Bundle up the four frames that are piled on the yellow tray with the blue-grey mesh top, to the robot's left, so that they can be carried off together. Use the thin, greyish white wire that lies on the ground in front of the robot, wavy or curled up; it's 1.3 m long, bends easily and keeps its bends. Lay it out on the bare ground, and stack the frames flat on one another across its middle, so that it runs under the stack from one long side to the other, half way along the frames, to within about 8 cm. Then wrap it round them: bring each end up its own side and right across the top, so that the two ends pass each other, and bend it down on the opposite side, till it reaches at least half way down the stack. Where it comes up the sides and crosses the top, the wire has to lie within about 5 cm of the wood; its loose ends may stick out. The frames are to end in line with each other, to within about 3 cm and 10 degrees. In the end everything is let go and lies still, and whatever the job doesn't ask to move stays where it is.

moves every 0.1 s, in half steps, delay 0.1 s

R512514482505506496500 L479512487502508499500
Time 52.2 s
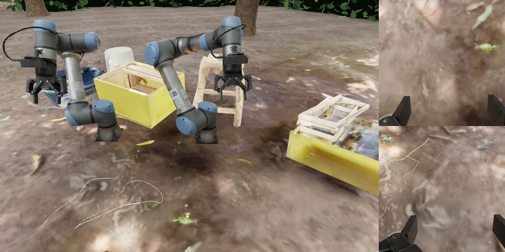C533 R355610459499588452400499501087 L542607461504587451400503497088

R524528461508512492500 L456522473504514498500
R537542440511520486494 L420542452507528497500
R542544436513522484494 L402552440509534496500
R545548433514524483491 L382562429511542495493
R544548431514522483500 L376566425510542493493
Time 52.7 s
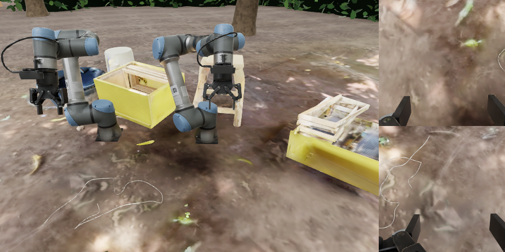C533 R362617449501591458401507513081 L527615452498589455401505515088

R544548431515522485494 L372568422510544493490
R544548431514522483500 L372568421510544493500
R544548431513524485493 L372566421511544495494
R544548431513524484500 L372566421511544495500
R544548431513524485493 L372566422511544495493
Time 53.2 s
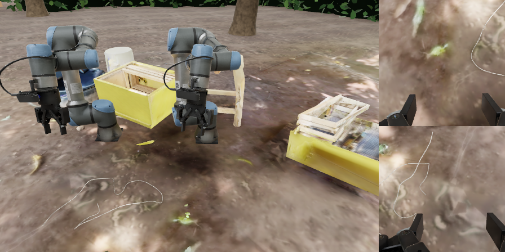C533 R372629433506595469407517532073 L498630434487593465413506548076

R544548431514522483500 L372566422510546493500
R544548431515522485494 L372566422508546494493
R544548431514524483500 L372566422508546494500
R544548431514524483494 L372566422511544495494
R544548431513524484500 L371566423511544495500
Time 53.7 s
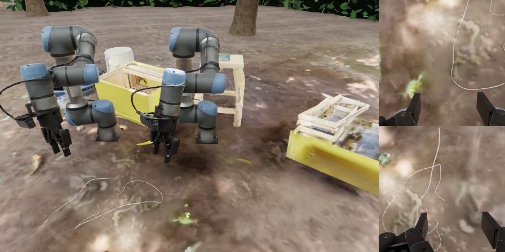C533 R382640418513597478417523551066 L468645417481596478436505576067

R537542440511520486494 L382562429511540495495
R532536449510516489500 L389558435508538494500
R518518472506508493500 L418542451507528495500
R508506488 L438534464506522498500
L472516482502510499500
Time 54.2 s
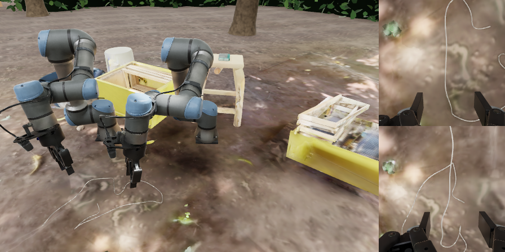C533 R389648407520597483426526563059 L444657402481598491460501592062

L486508493
hold
hold
hold
hold
R500526491500500500491 L489524496500500500489
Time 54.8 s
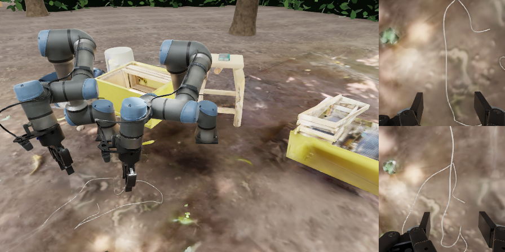C533 R389648407520597483426526563059 L442659400481598492463500593062

R501550482500500500491 L479548492500500500489
R503586472500500500477 L468582488502500499475
R507598471500500500485 L466598487502500499486
R510600474503500501483 L468598488502500499484
R513588479 L474588491
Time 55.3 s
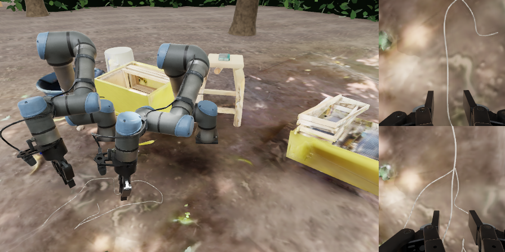C533 R390662402520596483427526563037 L436673398481598492463500593037

R513574485 L482572495
R512564488 L487566495
R507538495500500500466 L492538497500500500466
R504518498500500500466 L497518499500500500466
R501504502500500500467 L500502500500500500468
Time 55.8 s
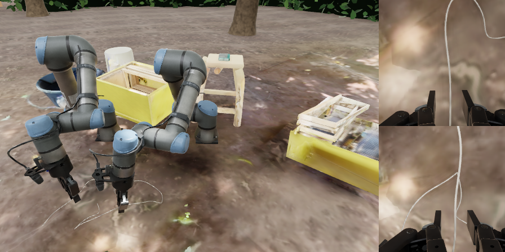C533 R392676399520597483427526563025 L433686397481598492463500593025

R502500499500500500483 L500500500500500500483
R502500499500500500494 L500500500500500500495
R502500499500500500494 L500500500500500500495
R500500500500500500494 L500500500500500500495
hold
R484494509500502500494 L511494506500492500495
R470488517500506500494 L522488515500482500495
R443480534500512500494 L542480527500466500495
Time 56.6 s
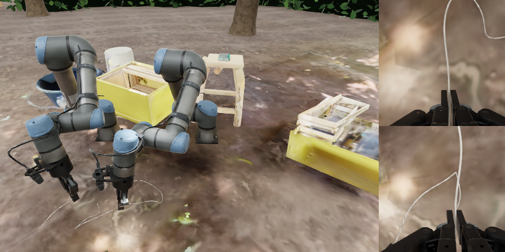C533 R391675400519597483427526563006 L433686398481598492461500592006

R428474540500516500494 L554474533500458500495
R402474556500520500494 L571470543501442502495
R390476563501522502494 L581470550502434504495
R382494569503524503494 L587482554504428509495
R386508565506526504494 L584492553503430512495
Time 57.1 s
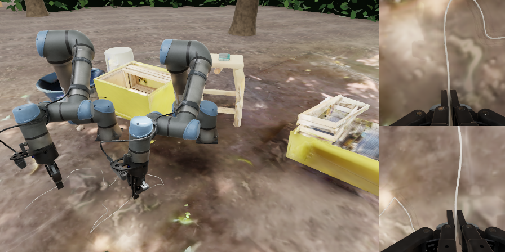C533 R372670411516597481436525573006 L448680407484598485427499568005

R389520566507526506494 L581500550503430516495
R391518565507526506494 L579498551501430517495
R395524563507524506494 L575504548499432518495
R397532560508524503494 L574510549496432517495
R401540558509524505494 L572516545494432516495
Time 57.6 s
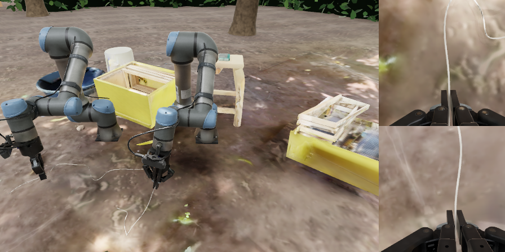C533 R347674425509598484451519585006 L466680419483596477403487520005

R404540555508526503494 L571516543493430514495
R408540553508526503494 L568518540491430515495
R411542552508526503494 L565518539490432513495
R418546551510524502494 L562528538488432512495
R419548550510526502494 L562536536489432509495
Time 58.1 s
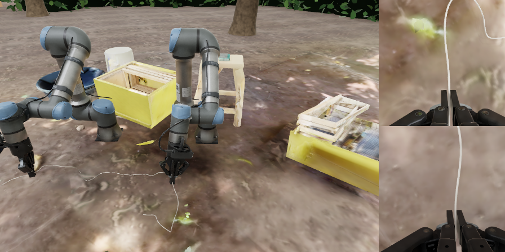C533 R326683437503599489469512594006 L481684428488592462409475468005

R424548546510526502494 L559542535486432508495
R429548542508526503494 L556540532486432508495
R436548539509524500494 L550544530485432505495
R438548538509524500494 L545546528485432505495
R447548534509524500494 L539544524485434500495
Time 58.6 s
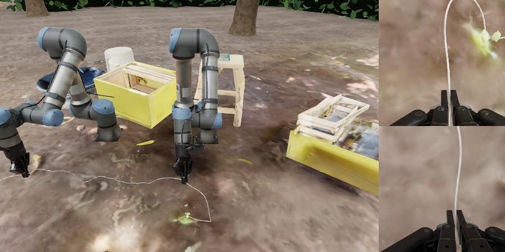C533 R310694447501600496488504599006 L494694436507587450440464429005

R453546527509526500494 L536544523485434500495
R469540520506522499494 L525536517491444500495
R480532513503518501494 L516532513496452500495
R492516506500508500494 L506516504500474500495
R496510506 L501508502500490500495
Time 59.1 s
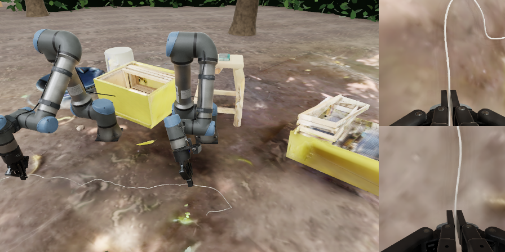C533 R302702452500600500505500600006 L500702440530582452476458413006

hold
hold
R496502502 L502500499
R494502502 L504500500
R494500501 L506500499
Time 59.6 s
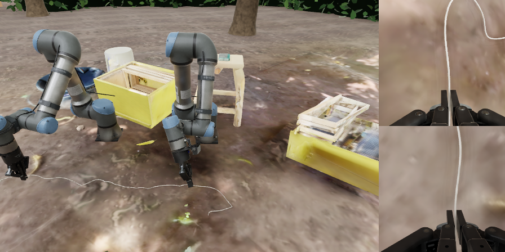C533 R301703452500600500505500600006 L500702440531582453478458412006

R494500501 L506500499
R494500501 L506500499
R494502501 L506500499
R493500499 L506500499
R496500500
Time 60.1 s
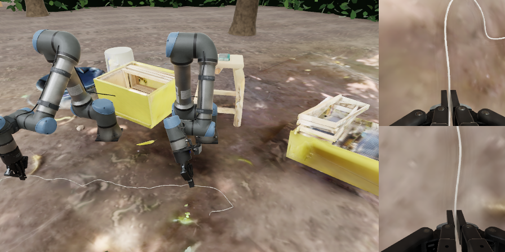C533 R300703452500600500505500600006 L501702440531582453478458412006

R496500500 L504500500
R496500502 L504500500
R494500501 L507500501
R494500501 L504500500
R494500501 L506500499
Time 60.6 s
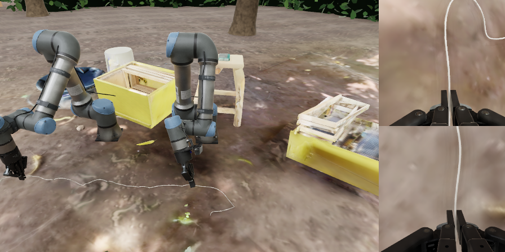C533 R299703452500600500505500600006 L503702440531582453478458412006

R494502501 L506500499
R494500501 L506500499
R496500500
R496500500 L504500500
R494500501 L504500500
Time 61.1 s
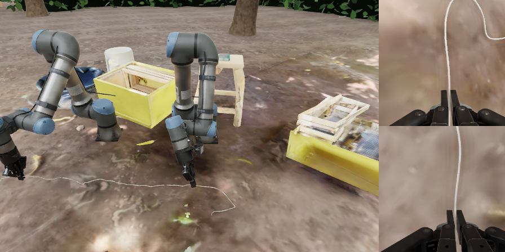C533 R298703452500600500505500600006 L503702440531582453478458412006

R494500501 L506500499
R494500501 L506500499
R494500501 L506500499
R492500501 L507500501
R492500501 L506500499
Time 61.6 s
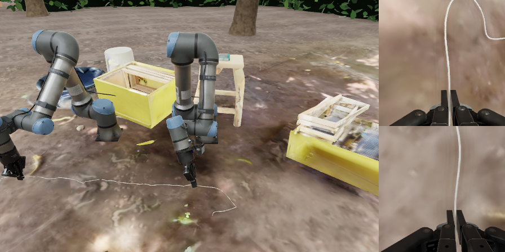C533 R297703452500600500505500600006 L505702440531583453478458412006

R494500501 L506500499
R500500500 L500500500
hold
hold
hold
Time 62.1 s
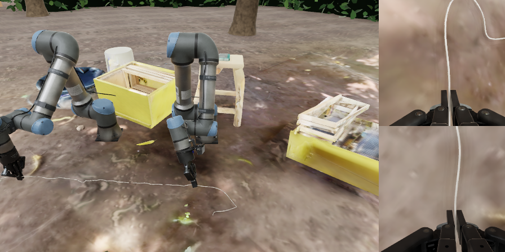C533 R297704452500600500505500600006 L505702440531582453478458412006

hold
L500500500500500500519
L500500500500500500519
L492478512500500500519
L484456524500500500507
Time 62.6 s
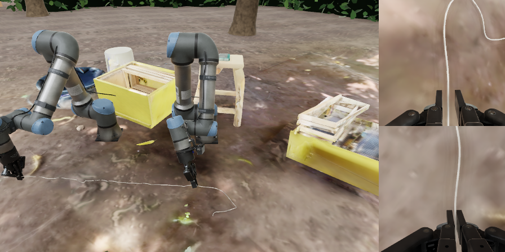C533 R297703452500600500505500600006 L505702440531583453478458412021

L472418545
L466400556
L492374547502496499500
L522362530504494498500
L561358506504488500500
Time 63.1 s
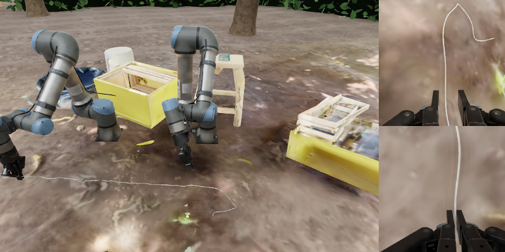C533 R297703452500600500505500600006 L501681449532583454479459411024

L580366493506488499500
L598376486508484499515
L604380488507484497515
L614390492507482497540
L620396496509482496539
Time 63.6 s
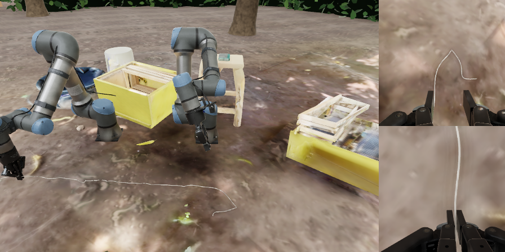C533 R297703452500600500505500600006 L521652448538585463489464407039

L625402502510482498540
L625402507510482498535
L629408511510482498523
L631414515509480496510
L641438524511478495500
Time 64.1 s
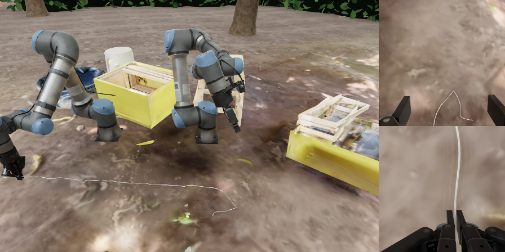C533 R297703452500600500505500600006 L549630449544586476502472404088

L648458529511478495500
L654482538512478497500
L654490542512478497500
L651502552512478497500
L649504557512478497500
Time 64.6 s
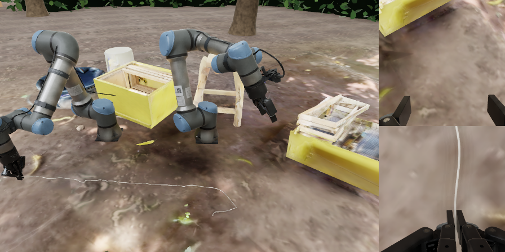C533 R297703452500600500505500600006 L583622457550586492518480404088

L645506563511478495500
L645504568511478495500
L641506574511480495500
L639504579510480498500
L634504588510482498500
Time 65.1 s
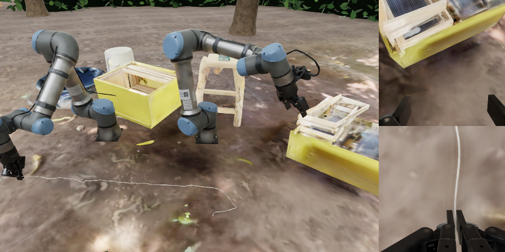C533 R297703452500600500505500600006 L616624472553585508534488407088

L632504593509482496500
L626506600509482496500
L623506601509480496500
L616504611510482498500
L612504613509482496500
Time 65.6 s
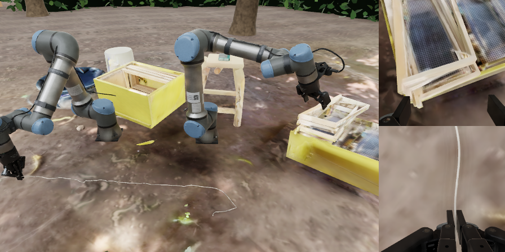C533 R297703452500600500505500600006 L646625494552582522547494412088

L606504622509482496500
L602504624509482496500
L587502619508484499500
L577502611508486499500
L556502583506490498500
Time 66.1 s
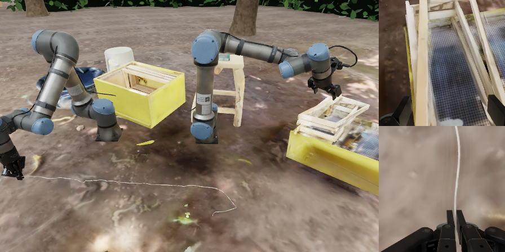C533 R297703452500600500505500600006 L668626521550579535558499419088

L542502562504494498500
L522500530
L510500513
hold
hold
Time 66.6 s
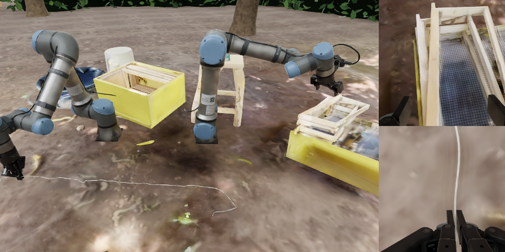C533 R297703452500600500505500600006 L675626531549578539562500421088

L506508513491498510500
L510516524481498521500
L517530545467496539494
L521540554455496548494
L525546563450494555490
L526548561448494555495
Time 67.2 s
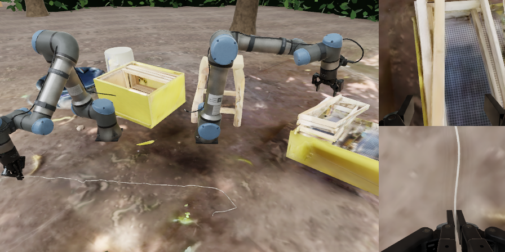C533 R297703452500600500505500600006 L679632539527594520563498423082

L520558546460496544494
L514570533471496532500
L505578515487498516500
L503578507493500509500
L497578499
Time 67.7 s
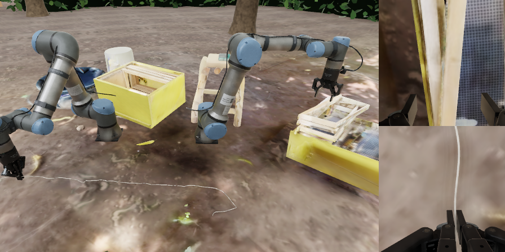C533 R297703452500600500505500600006 L682646547499600496566497425076

L498578496
L497570499
L499562498
L498536496500500500460
L499514498500500500460
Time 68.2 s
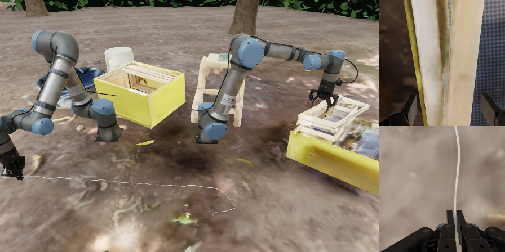C533 R297703452500600500505500600006 L682662547499600495566497425075

L499500498500500500460
L497496499500500500460
L499496498500500500460
L496496502500500500465
L497498499500500500476
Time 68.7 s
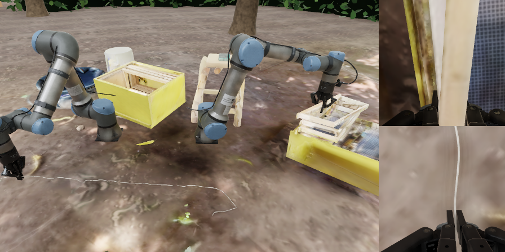C533 R297703452500600500505500600006 L682662547499600496566498425024

L496498502500500500477
L498498501500500500477
hold
L499472503
L499446503
L495406489499502498490
L487386475499506498490
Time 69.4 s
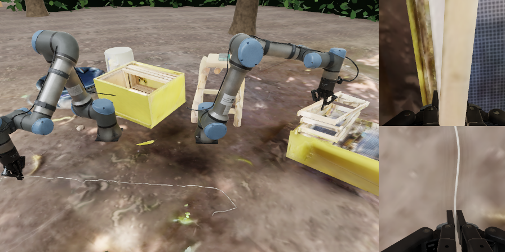C533 R297703452500600500505500600006 L682656547498600495566498425024

L465402426499518498490
L449434387501526497490
L432468359501532497490
L430478358499532498490
L422486362499534498490
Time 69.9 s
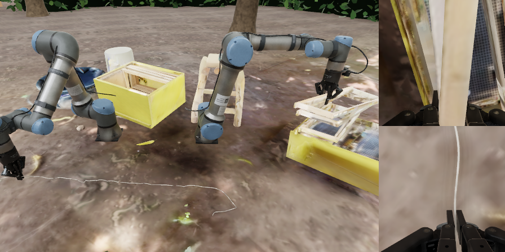C533 R297703452500600500505500600006 L672640526499600496553497415024

L419488363499534498490
L409490367499534498490
L405492371499534498490
L398492376499536498490
L393494381499536498490
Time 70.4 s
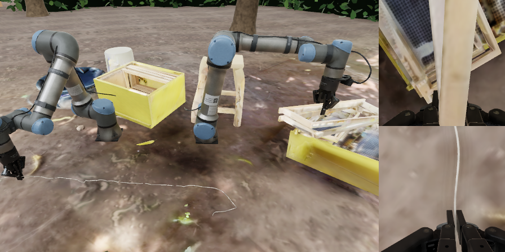C533 R297703452500600500505500600006 L652638495499600495528496404024

L388496387499536498490
L382498390498536496490
L378502396500538496490
L375506399500538496490
L371516408499538498490
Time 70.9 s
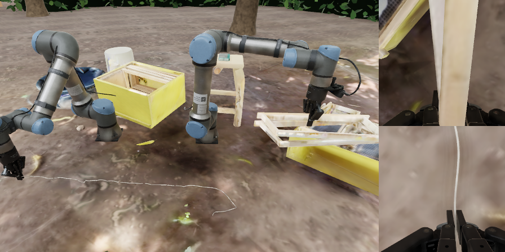C533 R297703452500600500505500600006 L626638470500600495499495400024

L368520413499538498490
L365528419499538498490
L364532424499540498490
L361536432499540498490
L361536436499540498490
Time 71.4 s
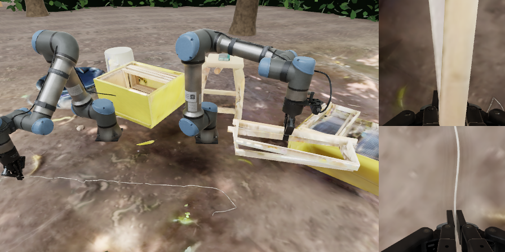C533 R297703452500600500505500600006 L595644451499600495468495405024

L355538443498540496490
L355538448498540496490
L351540454498540496490
L353540457501540497490
L350540465501540497490
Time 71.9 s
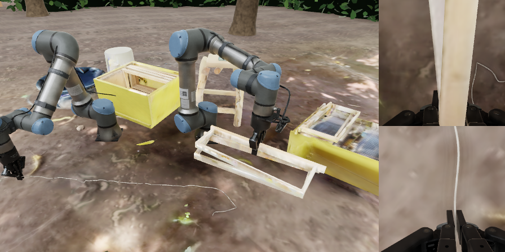C533 R297703452500600500505500600006 L562652438500600494440495420024

L349540470499540498490
L346542478499540498490
L348542481499540498490
L345542489499540498490
L347542495498540496490
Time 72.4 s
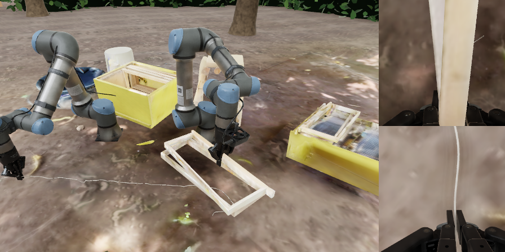C533 R297703452500600500505500600006 L527662432499600494418496443024

L347542504498540496490
L346542508501540497490
L348542516501540497490
L348542521501540497490
L350544531499540498490
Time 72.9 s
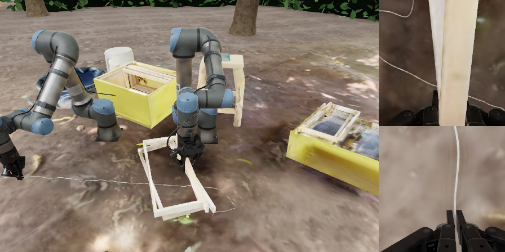C533 R297703452500600500505500600006 L492671434499600494404498472024

L352546536499538498490
L360552544499536498490
L363558547498536496490
L393570540499528498490
L420576531499522498490
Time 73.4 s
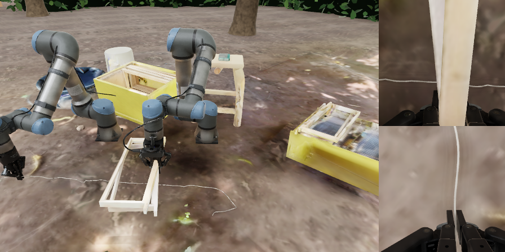C533 R297703452500600500505500600006 L459683442499600493400499501024

L457584517500512500490
L468588512500508500490
L489580505
L493566503
L499536503
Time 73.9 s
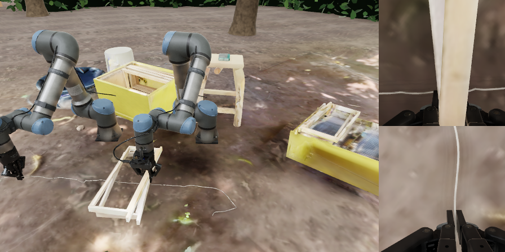C533 R297703452500600500505500600006 L450701446499600493400499509024

L498516501
hold
hold
L498502501
L498504501
L500506500
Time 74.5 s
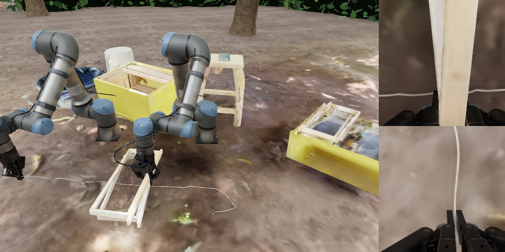C533 R297703452500600500505500600006 L450704446499600493400499509024

L501506502
L501506502
L500506500
L500506500
L500504500
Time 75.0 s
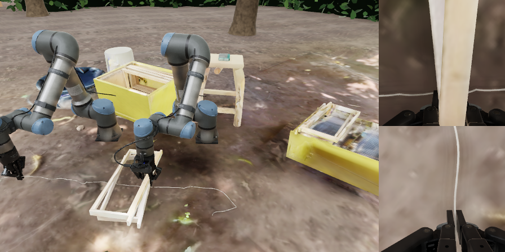C533 R297703452500600500505500600006 L450705446499600493400499509024

L500504500
L501506502
L501506502
L501506502
L500506500
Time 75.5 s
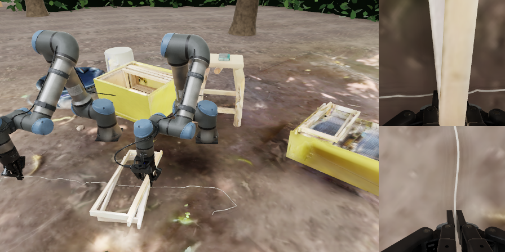C533 R297703452500600500505500600006 L450706446499600493400499509024

L500506500
L500506500
L500504500
L501506502
L501506502
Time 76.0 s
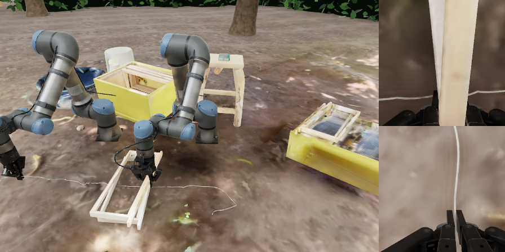C533 R297703452500600500505500600006 L450707446499600493400499509024

L501508502
L501506502
L500500500
hold
hold
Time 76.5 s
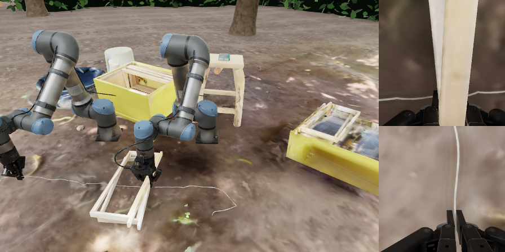C533 R297703452500600500505500600006 L450708445499600493400499509024

L501498502
L501496502
L502494504
L501496502
hold
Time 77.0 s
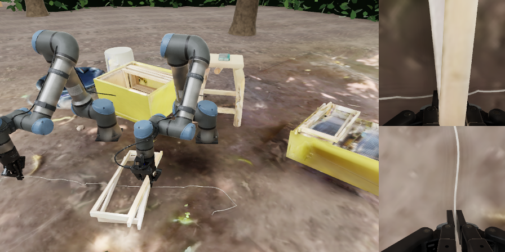C533 R297703452500600500505500600006 L450707446499600493400499509024

hold
hold
L500498500500500500532
L500498500500500500532
L501472502500500500532
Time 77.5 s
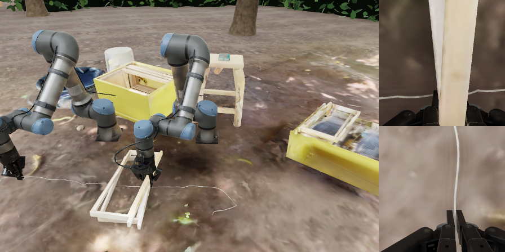C533 R297703452500600500505500600006 L450707446499600493400499509028

L502448504500500500523
L502404506498500501510
L505382507
L534366498497490497500
L564370487498482494500
